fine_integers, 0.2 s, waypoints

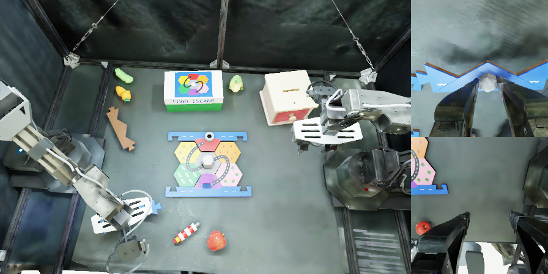R 3 -249 234, 0 0 -100, 5 -100 0, 50. L -162 241 65, 5 8 -100, -41 91 5, 22. Camera -271 19 890, 41 1 -91, 5 -100 1
277,-24882,23401,-31366,-710,51,4983,-16203,24146,6465,-6493,30013,1065,2168

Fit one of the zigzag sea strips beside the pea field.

278,-24901,23414,-31357,-691,31,5084,-13205,21862,7199,-9403,28994,1469,0
